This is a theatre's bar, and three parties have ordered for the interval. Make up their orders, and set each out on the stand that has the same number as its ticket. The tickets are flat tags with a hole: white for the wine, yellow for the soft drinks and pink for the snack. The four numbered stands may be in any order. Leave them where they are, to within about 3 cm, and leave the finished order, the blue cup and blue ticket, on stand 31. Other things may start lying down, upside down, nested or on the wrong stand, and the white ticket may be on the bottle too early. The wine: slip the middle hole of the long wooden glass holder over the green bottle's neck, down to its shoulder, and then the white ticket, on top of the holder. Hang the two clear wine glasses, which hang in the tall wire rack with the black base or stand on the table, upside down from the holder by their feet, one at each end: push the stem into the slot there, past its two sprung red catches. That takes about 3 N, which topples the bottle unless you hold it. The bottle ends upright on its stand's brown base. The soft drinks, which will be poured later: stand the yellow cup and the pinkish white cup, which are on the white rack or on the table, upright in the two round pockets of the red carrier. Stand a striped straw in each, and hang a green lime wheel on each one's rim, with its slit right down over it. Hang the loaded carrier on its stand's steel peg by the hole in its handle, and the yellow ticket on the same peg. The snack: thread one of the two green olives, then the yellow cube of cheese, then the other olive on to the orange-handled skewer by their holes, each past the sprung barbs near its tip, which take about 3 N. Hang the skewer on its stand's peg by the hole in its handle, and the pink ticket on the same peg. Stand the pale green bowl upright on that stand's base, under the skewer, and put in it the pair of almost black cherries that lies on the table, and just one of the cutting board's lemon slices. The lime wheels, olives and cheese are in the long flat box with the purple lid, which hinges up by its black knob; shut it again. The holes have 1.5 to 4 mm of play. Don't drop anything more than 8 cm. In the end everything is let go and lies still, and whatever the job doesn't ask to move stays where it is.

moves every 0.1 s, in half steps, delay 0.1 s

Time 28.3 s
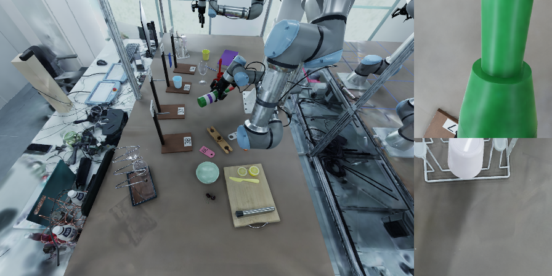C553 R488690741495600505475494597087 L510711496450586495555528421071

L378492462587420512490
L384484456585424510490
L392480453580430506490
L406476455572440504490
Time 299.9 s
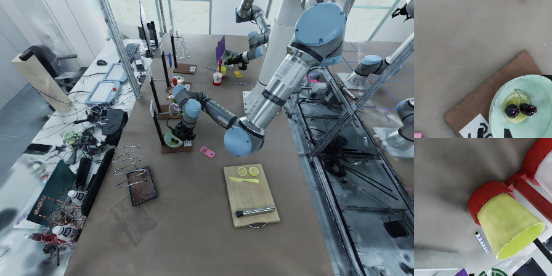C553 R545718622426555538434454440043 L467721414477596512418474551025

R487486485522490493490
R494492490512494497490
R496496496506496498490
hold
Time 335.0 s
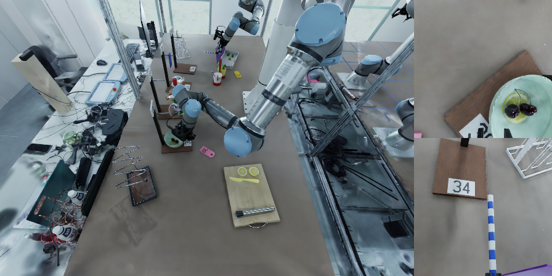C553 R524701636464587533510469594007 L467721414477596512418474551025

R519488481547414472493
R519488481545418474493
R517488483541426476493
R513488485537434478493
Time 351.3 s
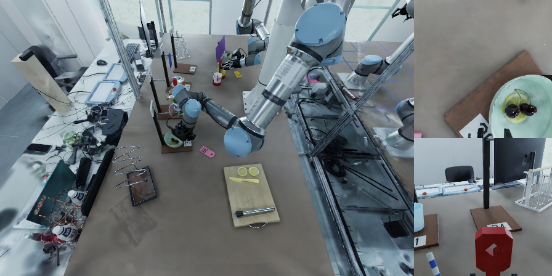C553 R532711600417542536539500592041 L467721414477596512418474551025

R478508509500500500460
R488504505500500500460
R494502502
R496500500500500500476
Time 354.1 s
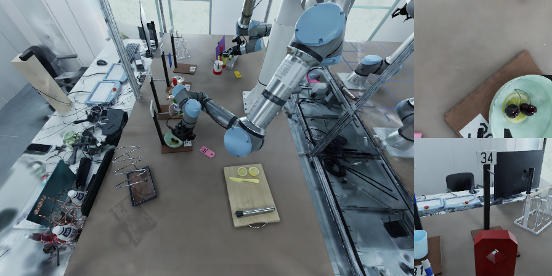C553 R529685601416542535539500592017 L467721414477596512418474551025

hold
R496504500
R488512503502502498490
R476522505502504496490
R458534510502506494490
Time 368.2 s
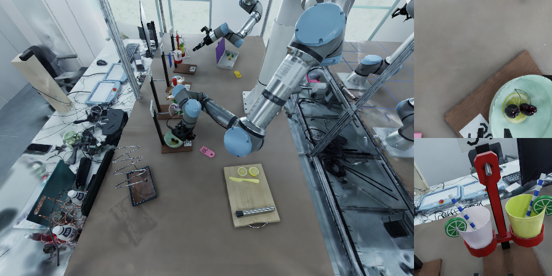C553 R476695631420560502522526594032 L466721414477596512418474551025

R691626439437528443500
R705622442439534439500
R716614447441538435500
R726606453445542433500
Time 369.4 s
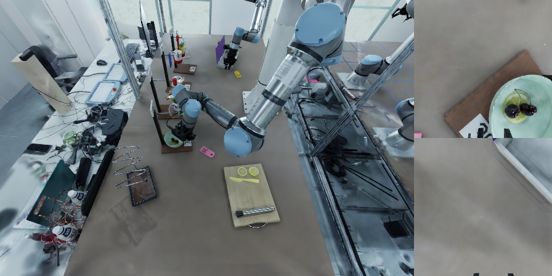C553 R551729617480596480586527543032 L466721414477596512418474551025

R651504509496536452500
R627500508498530458500
R601498509500524468500
R572496506501518476500
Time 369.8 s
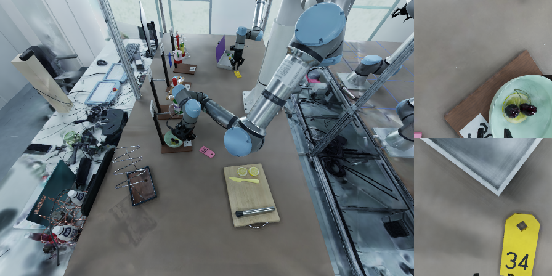C553 R570730618498598479596508528032 L466721414477596512418474551025

R546496504501512484500
R526498503500506492500
R514498501
R506500502
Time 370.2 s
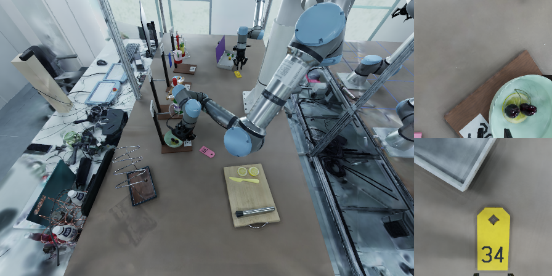C553 R577730618504598480598501522032 L466721414477596512418474551025

hold
hold
hold
R500512502500500500529
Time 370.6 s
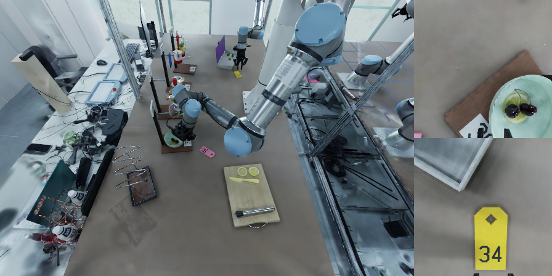C553 R577729618504598479598500522032 L466721414477596512418474551025

R498524504502500500529
R498534506502500500529
R498538502500500500528
R498538502500500500512
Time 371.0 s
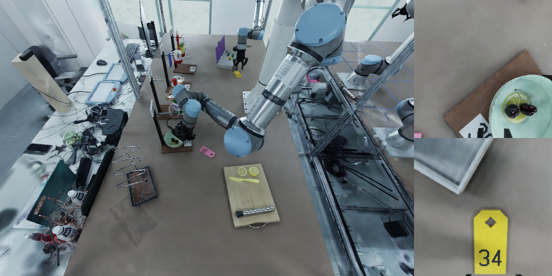C553 R577732619504598480598500522061 L466721414477596512418474551025

R498536500
R498534500
R498532498
R500528498
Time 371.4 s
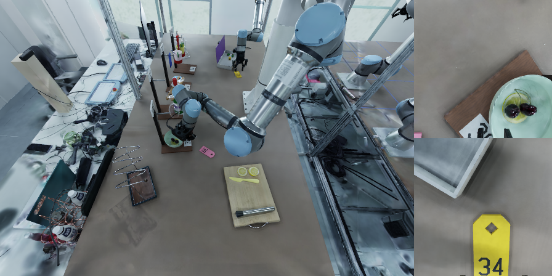C553 R577736619504598480598500522061 L466721414477596512418474551025

R500526498
R500524498
R500522498
R498516498
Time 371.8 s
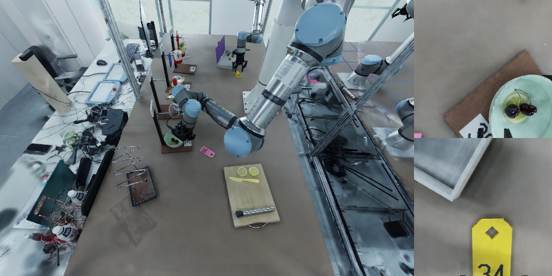C553 R577739620504598480598500522061 L466721414477596512418474551025

R500514498
R500514496
R500514496
R500514496
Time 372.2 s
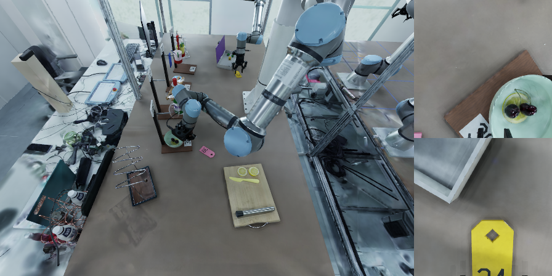C553 R577741620504598480598500522061 L466721414477596512418474551025

R500512496
R500510496
R500510496
R500510494
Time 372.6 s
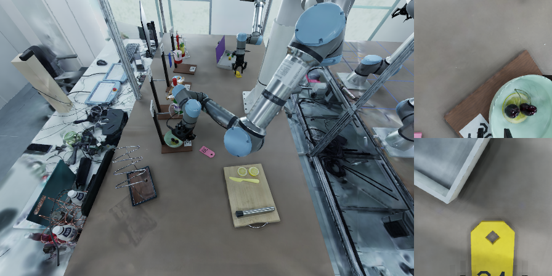C553 R577742619504598480598500522061 L466721414477596512418474551025

R500510494
R500510494
R500510496
R500508496
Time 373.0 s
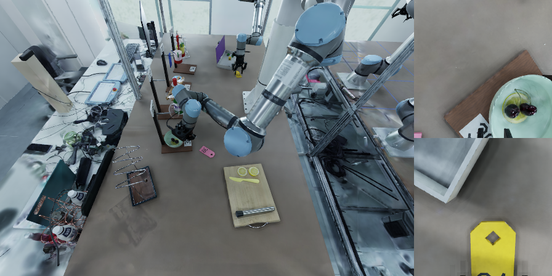C553 R577743619504598480598500522061 L466721414477596512418474551025

R500508496
R500508496
R500510496
R500508496
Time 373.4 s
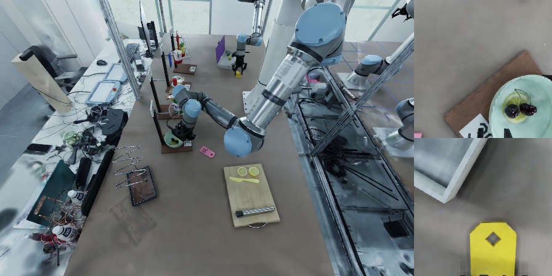C553 R577744619504598480598500522061 L467721414477596512418474551025

R500506496
R500504496
R498502496
hold
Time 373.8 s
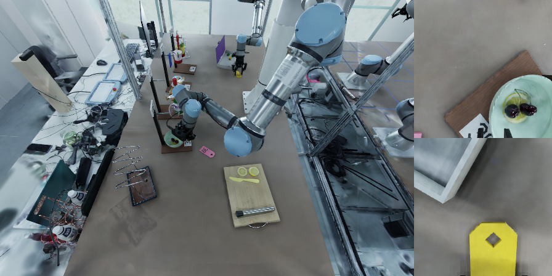C553 R577745619504598480598500522061 L467721414477596512418474551025

hold
R498500500500502500460
R500500502500502500460
R500500502500502500460
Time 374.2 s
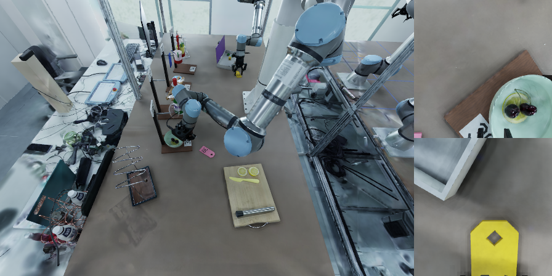C553 R577745618504598480598500522061 L467721414477596512418474551025

hold
R500500502500500500460
R500500502500500500460
R500500502500500500460
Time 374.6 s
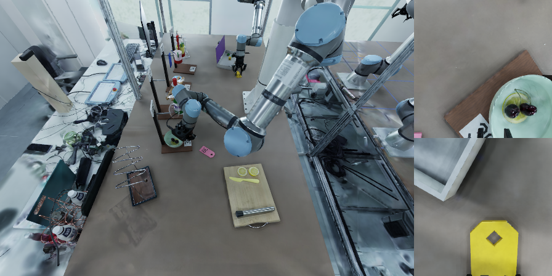C553 R577745618504598479598500521047 L467721414477596512418474551025

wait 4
R500482500
R500464500
R500430498
R500402498
R500398498
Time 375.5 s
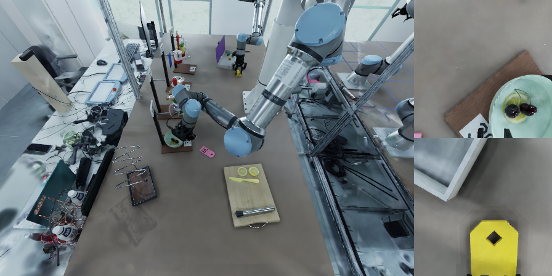C553 R577741619504598480598500521047 L467721414477596512418474551025

R500400498
R500426498
R500452498
R500472498
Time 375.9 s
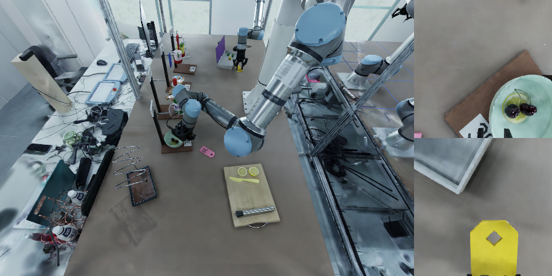C553 R577730619504598480598500521047 L467721414477596512418474551025

R500486498
R500492498
R500496498
hold
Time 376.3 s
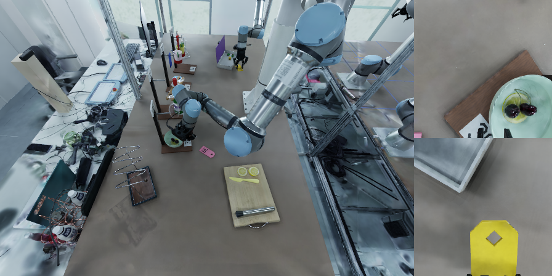C553 R577728619504598480598500521047 L467721414477596512418474551025

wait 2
R494502498500498502490
R474508499500494508490
R444516499503488518490
R406526499504482532490
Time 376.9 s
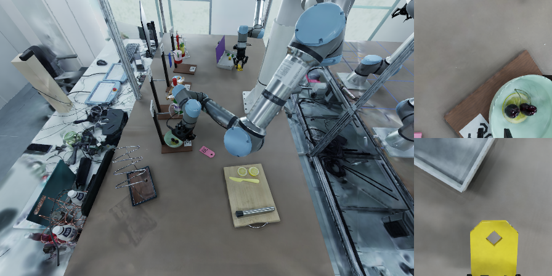C553 R576728618503598480597502523047 L467721414477596512418474551025

R368532502508476546490
R330534506513468557490
R294530512519462569490
R265520518528458577490
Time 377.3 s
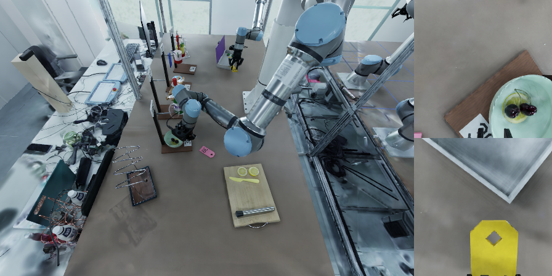C553 R562731619488598482593517531047 L467721414477596512418474551025

R241506525536454584490
R297500522531464567490
R285484527539464568490
R275466535549464570490
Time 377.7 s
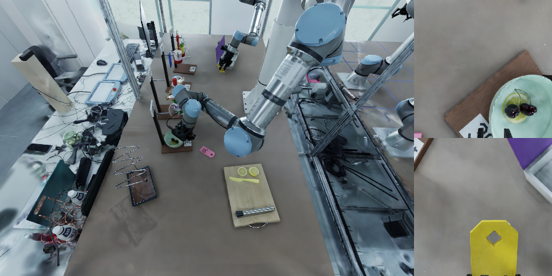C553 R534733621460591489577539550047 L467721414477596512418474551025

R252444542562464577490
R304450536551472562490
R298432542559474563490
R298414548567478561490
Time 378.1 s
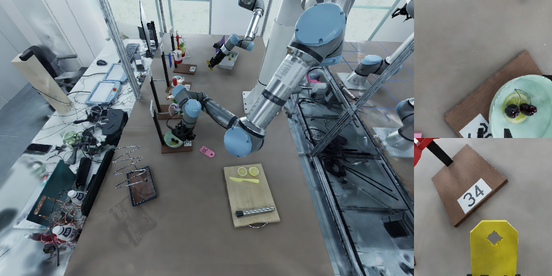C553 R507728625437577499556546569047 L467721414477596512418474551025

R288392554577480564490
R289374558585484564490
R303364560587488560490
R325362557585494554490
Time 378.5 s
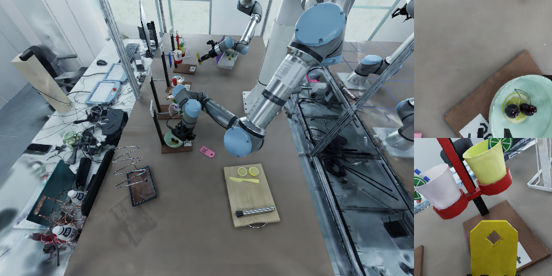C553 R483716631418556513538535586047 L467721414477596512418474551025

R350368551578498546490
R378380544568502537490
R406400535556504529490
R433424525541504520490
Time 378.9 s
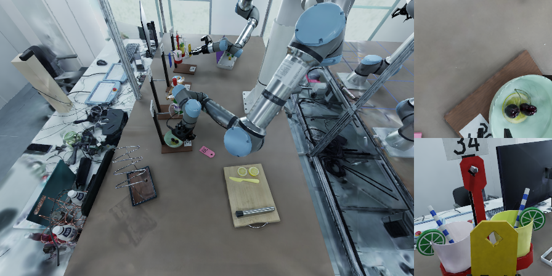C553 R464700638409532526531512594047 L467721414477596512418474551025

R457452516527502513490
R474472509516502507490
R486486505508500504490
R494494500
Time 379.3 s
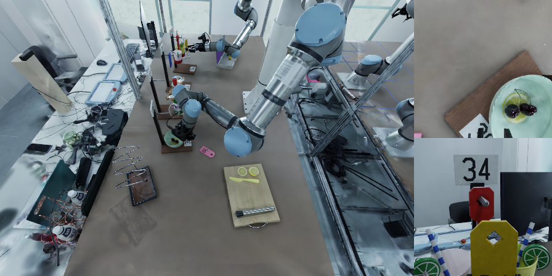C553 R457693640407522531532501595047 L467721414477596512418474551025

R496498500
hold
hold
hold
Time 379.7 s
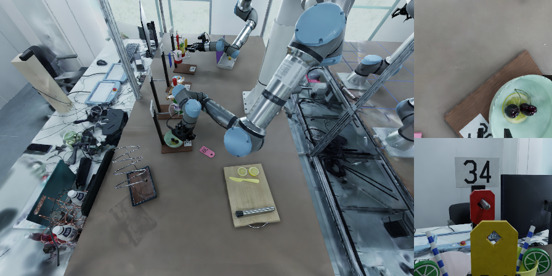C553 R457692640407521531531500595047 L467721414477596512418474551025

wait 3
R492482500
R482462503500498498490
R476458503
R474458501
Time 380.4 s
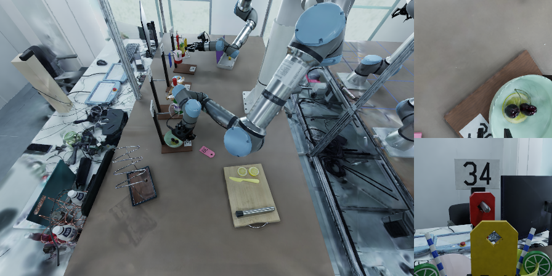C553 R456691641407521531531500595047 L467721414477596512418474551025

R476470501
R480480501
R484488501
R486492501
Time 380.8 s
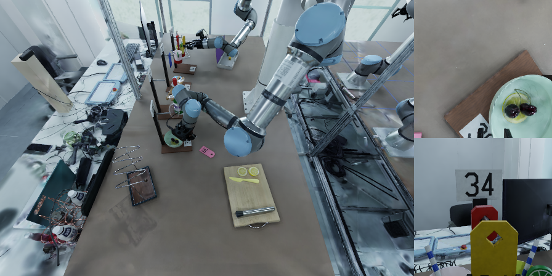C553 R453687641407521530531500595047 L467721414477596512418474551025

R488498503
R490498500
R490500500
R492500500
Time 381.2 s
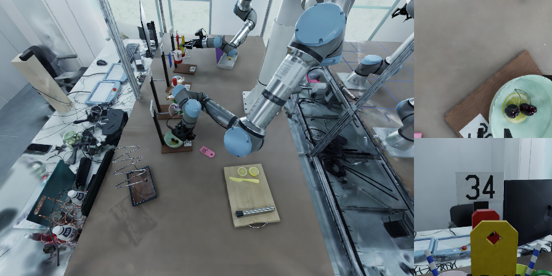C553 R451686641407521530531500595047 L467721414477596512418474551025

R492500500
R492500502
R492500502
R494500502
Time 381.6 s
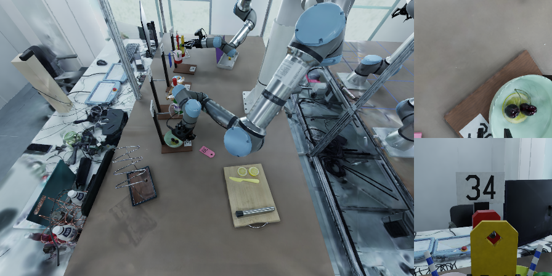C553 R450686641407521530531500595047 L467721414477596512418474551025

R494502500
R494502500
R492502500
R492500500
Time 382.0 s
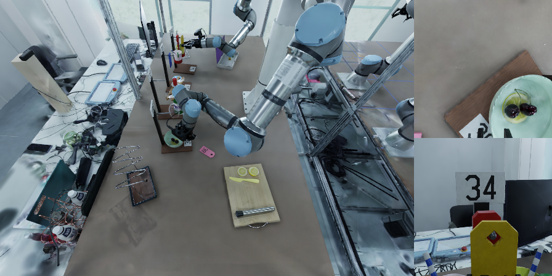C553 R449686641407521530531500595047 L467721414477596512418474551025

R492500500
R494500500
hold
hold
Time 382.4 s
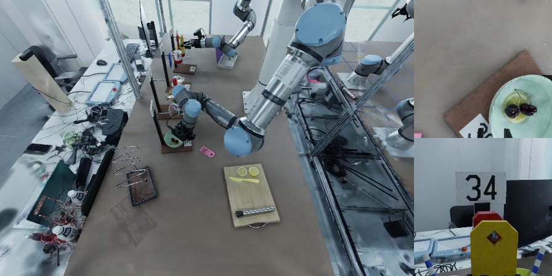C553 R448686642407521530531500595047 L466721414477596512418474551025

hold
R498502500
R496502500
R494502500
R494500502
R494500502
R492500502
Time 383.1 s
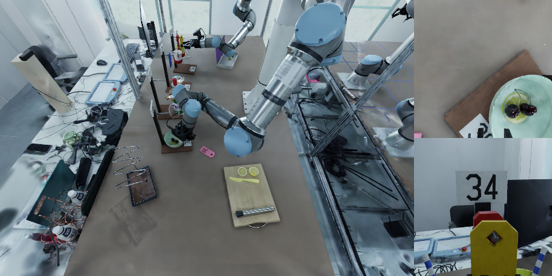C553 R448686642407522530531500595047 L466721414477596512418474551025

R492500500
R492502500
R492502500
R492502500
